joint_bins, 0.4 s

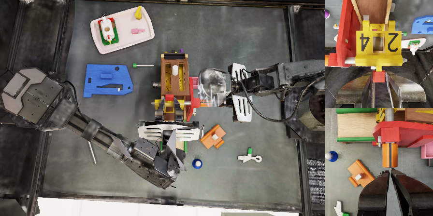R joints 4 -16 36 -1 40 1, -23 -111 167, -4 49 -87, 100 6 -1, 0. L joints -26 35 -21 52 107 59, -34 19 191, 87 4 -50, -5 100 -1, 22. Camera -225 26 863, 25 2 -97, 5 -100 0

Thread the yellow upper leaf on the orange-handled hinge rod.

128 128 128 128 128 128 0 130 133 118 130 129 133 68
